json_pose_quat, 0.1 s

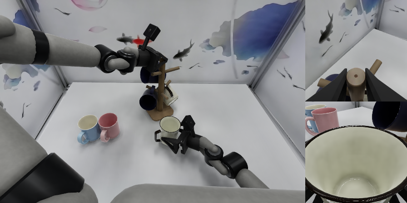R 427 8 65, 49 84 -24, 86 -51 -4, 77. L 605 42 302, 60 -73 -33, -77 -64 0, 25. Base. Camera 66 65 592, 72 2 -70, 4 -100 1
{"right": {"position": [0.427, 0.008, 0.065], "rotation": [0.321, -0.689, -0.379, -0.528], "gripper": 0.077}, "left": {"position": [0.605, 0.042, 0.302], "rotation": [0.245, 0.738, -0.347, 0.525], "gripper": 0.025}, "base": [0.000, 0.000, 0.000]}

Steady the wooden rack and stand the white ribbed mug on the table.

{"right": {"position": [0.427, 0.009, 0.056], "rotation": [0.315, -0.687, -0.381, -0.532], "gripper": 0.036}, "left": {"rotation": [0.244, 0.738, -0.348, 0.524], "gripper": 0.000}, "base": [0.000, 0.000, -0.001]}
